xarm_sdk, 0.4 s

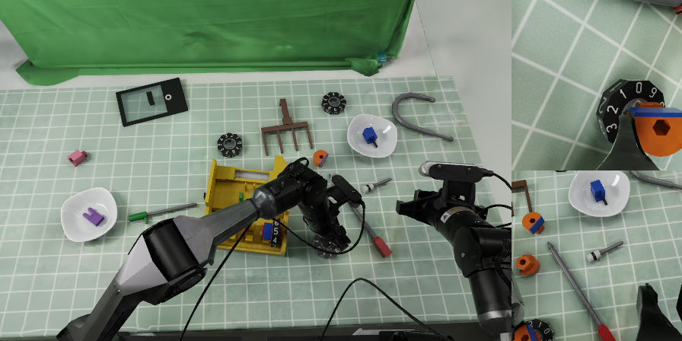R 263 -324 205, 63 -7 -77, -8 -100 3, 24. L 232 -168 55, -15 -37 -92, -82 -47 32, 39. Camera -1 -1 860, 44 0 -90, 0 -100 0
right.set_servo_cartesian([262.8, -324.1, 204.6, 177.6, -39.6, -3.0])
right.set_gripper_position(205)
left.set_servo_cartesian([231.6, -168.2, 55.5, 160.6, -13.5, -55.8])
left.set_gripper_position(336)

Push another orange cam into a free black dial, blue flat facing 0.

right.set_servo_cartesian([262.8, -324.1, 204.7, 177.5, -39.6, -2.8])
right.set_gripper_position(196)
left.set_servo_cartesian([239.5, -162.8, 50.3, 160.6, -12.4, -55.8])
left.set_gripper_position(0)
